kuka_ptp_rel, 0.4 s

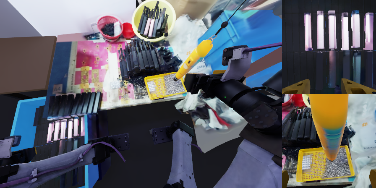R joints -41 39 65 -66 -32 -25, 188 -217 303, 84 -2 -54, -2 -100 1, 93. L joints 94 118 78 -52 22 92, 37 537 7, 37 0 -93, 4 -100 2, 32. Camera 51 36 565, 34 -12 -93, -16 -98 8

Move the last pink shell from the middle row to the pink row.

L: PTP_REL {A1 0.02, A2 -0.07, A3 -0.09, A4 -0.01, A5 0.00, A6 0.04}
L: GRIP(30.9)
